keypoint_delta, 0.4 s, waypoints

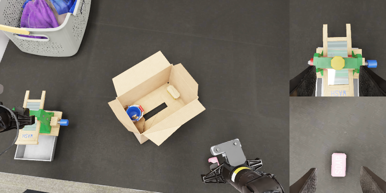R 223 761 89, -9 93 37, 96 -2 26, 52. L -344 645 207, 3 87 49, 100 -1 -5, 52. Camera 854, 0 93 36, 100 0 0

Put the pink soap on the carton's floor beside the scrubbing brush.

R499519506506505486498508481 L500500500504500500495500500
